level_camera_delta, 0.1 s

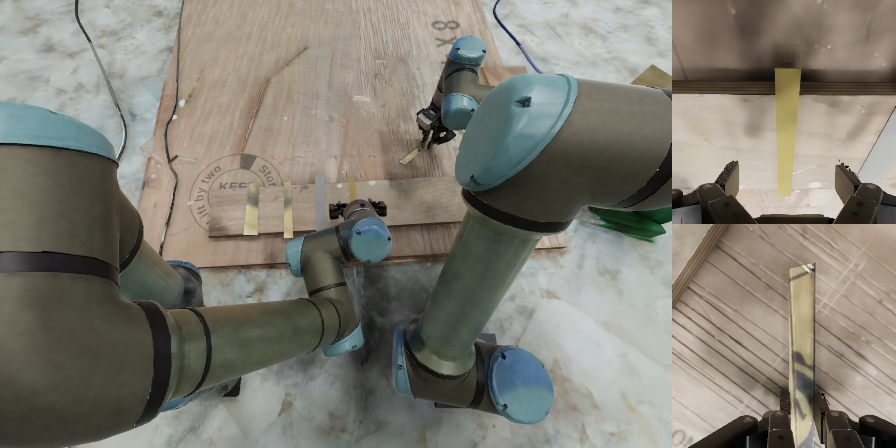R 290 762 575, 0 100 0, -65 0 76, 21. L 47 725 339, -4 79 61, -100 0 -6, 80. Camera 775, -1 93 36, 100 1 0

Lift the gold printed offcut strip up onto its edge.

R500500500500500500479 L500491500497498494508
